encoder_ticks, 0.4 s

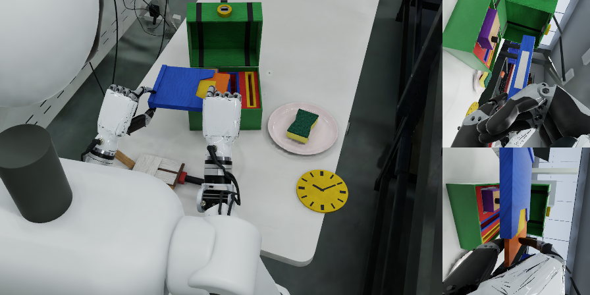R joints -11 -12 34 -101 86 32 -25, 486 -96 201, 95 16 -27, 26 8 96, 7, tips 10 112 189, 8 152 198, -6 116 148, -24 121 145, -43 126 152. L joints -17 20 -47 -96 -60 24 49, 457 41 196, 70 -70 -11, 21 6 98, 22, tips 36 107 188, 39 161 196, 43 120 148, 60 122 142, 74 130 132. Camera -249 -266 938, 62 13 -77, 21 -98 0
1917,1914,2437,896,3028,2417,1765,7,10,112,189,8,152,198,-6,116,148,-24,121,145,-43,126,152,1851,2270,1518,960,1371,2319,2604,22,36,107,188,39,161,196,43,120,148,60,122,142,74,130,132

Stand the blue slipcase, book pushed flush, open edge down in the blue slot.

1911,1931,2448,904,3044,2425,1772,0,10,112,189,8,153,198,-6,116,148,-24,121,145,-43,126,152,1851,2270,1518,960,1371,2319,2604,0,36,107,188,39,161,196,43,120,148,60,122,142,74,130,132
